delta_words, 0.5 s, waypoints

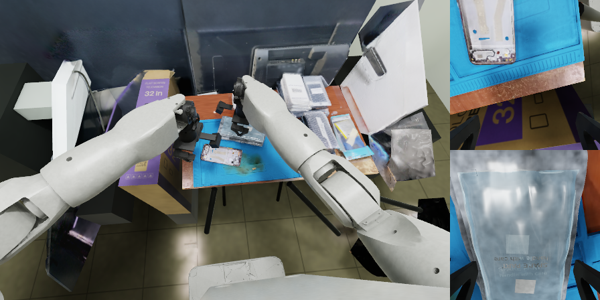R 68 760 514, 1 100 1, 26 -1 97, 89. L -118 681 362, -1 100 -1, -20 -1 -98, 88. Base. Head -7 62. Camera 808, 0 89 46, 100 0 0

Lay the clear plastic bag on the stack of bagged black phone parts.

R left 9 up 59 near 12 tipnear 1 ccw 1 tipleft 1 open 1 L right 0 tipaway 0 open 2 B500500500
